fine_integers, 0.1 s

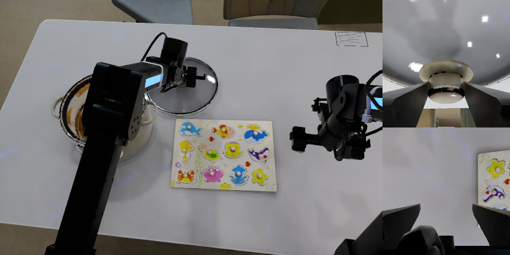R 287 -278 131, 2 0 -100, 18 98 0, 83. L 590 75 56, 55 -9 -83, 17 98 0, 43. Camera -1 0 850, 46 5 -89, -1 -100 -6
28701,-27780,13112,2893,31123,-18,8291,59031,7544,5620,2218,25453,-655,4319

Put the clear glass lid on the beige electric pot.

28714,-27788,13096,2897,31119,-23,8375,60444,7360,7748,2149,24850,-756,2454
